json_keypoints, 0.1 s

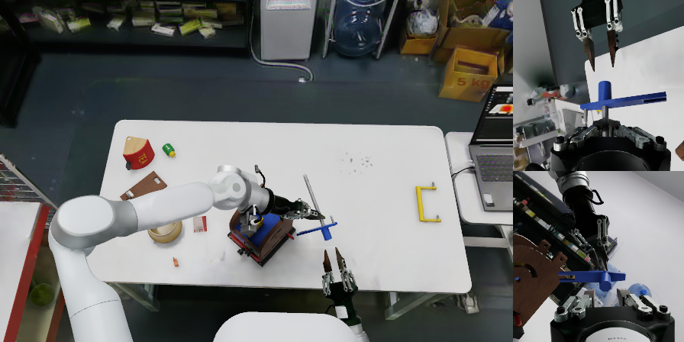R 397 -184 195, 95 21 21, 3 -77 64, 32. L 486 -156 225, -1 -84 -54, 16 53 -83, 10. Camera 48 -13 1338, 46 3 -89, 3 -100 -2
{"right": {"points": [282.8, -209.9, 169.7, 396.5, -163.9, 178.0, 398.2, -204.2, 211.5]}, "left": {"points": [486.6, -54.7, 289.4, 488.4, -148.2, 212.7, 483.6, -163.9, 237.5]}}

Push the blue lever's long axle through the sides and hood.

{"right": {"points": [282.8, -208.2, 169.6, 396.2, -161.4, 177.8, 398.1, -202.5, 211.9]}, "left": {"points": [486.6, -54.7, 289.4, 487.6, -150.8, 216.8, 484.4, -161.3, 233.5]}}
